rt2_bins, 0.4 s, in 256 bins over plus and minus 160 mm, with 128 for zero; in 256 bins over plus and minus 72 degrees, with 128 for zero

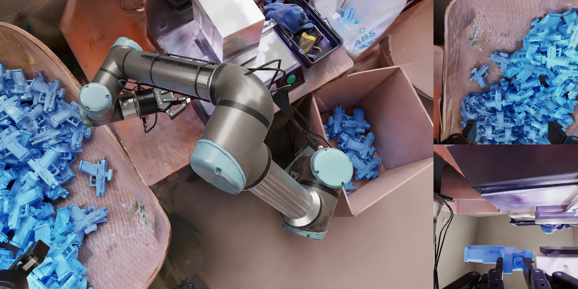R 449 -205 656, -48 -86 -17, 87 -48 0, 30. L 376 362 869, 45 2 -89, 2 100 3, 88. Camera 134 23 1587, 16 -17 -97, -73 -68 0

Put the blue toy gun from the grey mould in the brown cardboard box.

0 70 90 144 147 131 102 255 128 128 128 128 128 128 0
